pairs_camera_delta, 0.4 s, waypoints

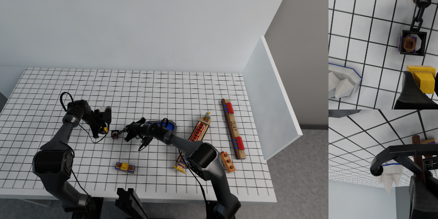R -186 97 1005, -66 1 75, -54 68 -49, 9. L -300 99 983, 22 48 85, 13 85 -52, 30. Camera 988, 2 -54 -84

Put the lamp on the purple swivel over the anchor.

R: position x=-2 y=-1 z=+1 rotation rx=+0.3 ry=+0.0 rz=+0.0 grip=-9 | L: position x=+8 y=+2 z=+15 rotation rx=-0.8 ry=+2.4 rz=+2.7 grip=-12
